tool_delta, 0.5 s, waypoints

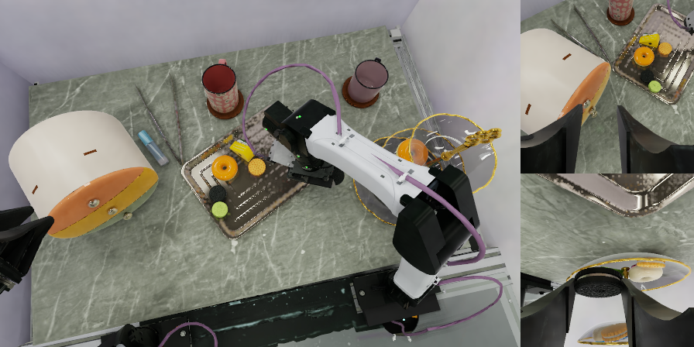R 171 675 179, 30 95 -4, 27 -5 96, 44. L -306 386 42, 32 42 85, 93 0 -36, 34. Camera 761, 0 97 26, 100 0 0

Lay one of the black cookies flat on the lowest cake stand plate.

R448518513480501465493 L500500500500500500501
